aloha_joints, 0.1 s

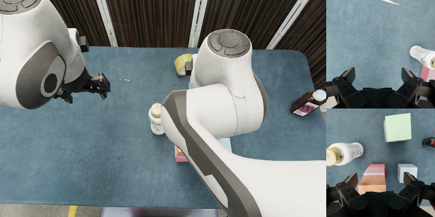R joints 9 -11 6 -139 2 129 -34, 452 -121 252, 2 2 -100, 6 -100 -1, 85. L joints -23 -14 14 -132 4 119 -64, 468 193 306, -1 0 -100, 16 -99 0, 85. Camera 206 -26 869, 38 1 -92, 2 -100 0
[-0.395, -0.240, 0.251, -2.307, 0.067, 2.069, -1.123, 1.00, 0.159, -0.184, 0.106, -2.420, 0.038, 2.260, -0.601, 1.00]

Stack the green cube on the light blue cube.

[-0.395, -0.240, 0.251, -2.307, 0.067, 2.069, -1.123, 1.00, 0.113, 0.119, 0.058, -2.177, -0.012, 2.279, -0.747, 1.00]
